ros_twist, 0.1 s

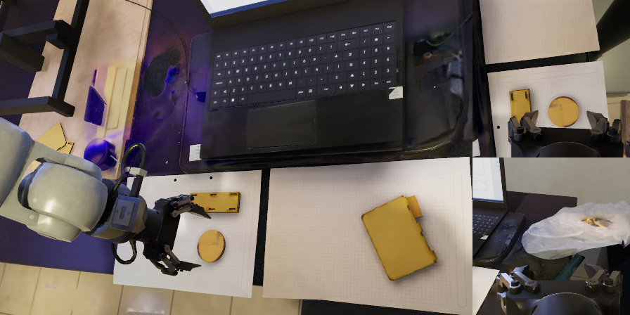R 296 -342 177, 78 20 -59, 25 -97 1, 89. L 214 241 42, -1 -9 -100, -100 5 1, 79. Camera 150 -208 716, 26 50 -83, 15 -87 -48

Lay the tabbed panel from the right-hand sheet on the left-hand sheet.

right_twist: {linear: {x: 0.000, y: 0.000, z: 0.000}, angular: {x: 0.00, y: 0.00, z: 0.00}}
right_gripper: {position: 0.089}
left_twist: {linear: {x: 0.011, y: -0.092, z: 0.084}, angular: {x: 0.03, y: -0.01, z: -0.57}}
left_gripper: {position: 0.083}
